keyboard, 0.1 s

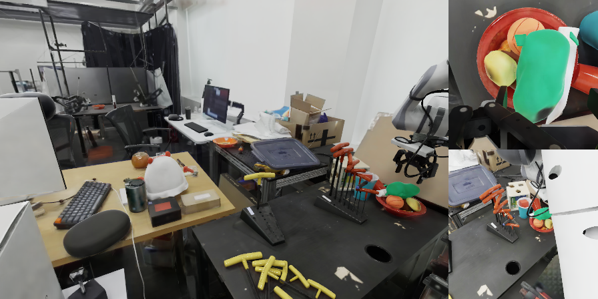R 791 446 830, -5 100 7, -27 -8 96, 87. Camera 611, 0 36 93, 100 -1 0

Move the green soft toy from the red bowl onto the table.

> f9
